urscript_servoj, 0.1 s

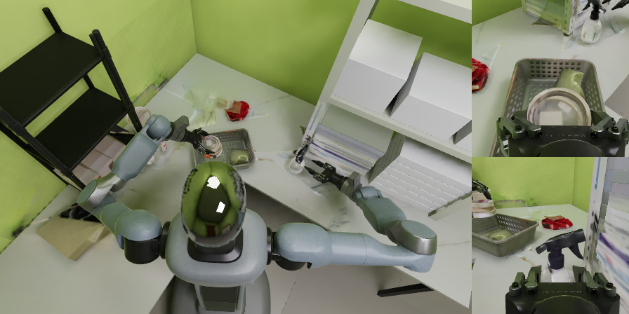R joints 15 1 -88 86 77 31 -38, 459 -384 123, 66 67 -34, 71 -70 0, 49. L joints 17 -45 11 -92 -19 39 61, 527 77 140, 19 -68 -71, -96 -27 0, 93. Camera -179 -41 1287, 49 0 -87, 5 -100 2
servoj([0.2589, 0.0223, -1.5365, 1.4966, 1.3369, 0.5341, -0.6677]) # right
rq_move(135) # right
servoj([0.3021, -0.7870, 0.1868, -1.6121, -0.3258, 0.6801, 1.0731]) # left
rq_move(25) # left

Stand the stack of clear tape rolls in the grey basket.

rq_move(136) # right
servoj([0.2319, -0.8756, 0.2543, -1.5151, -0.3086, 0.6713, 1.0547]) # left
rq_move(127) # left
